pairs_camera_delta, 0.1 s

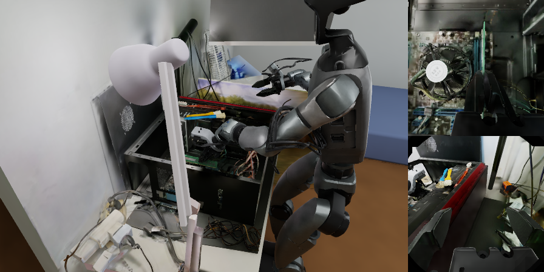R 214 -185 1096, -95 28 12, -4 -52 86, 82. L -11 85 964, -54 59 61, 33 -52 79, 2. Camera 679, 0 -82 -57

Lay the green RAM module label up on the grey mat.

L: position x=+2 y=-48 z=-43 rotation rx=+4.0 ry=-1.7 rz=+1.7 grip=-2
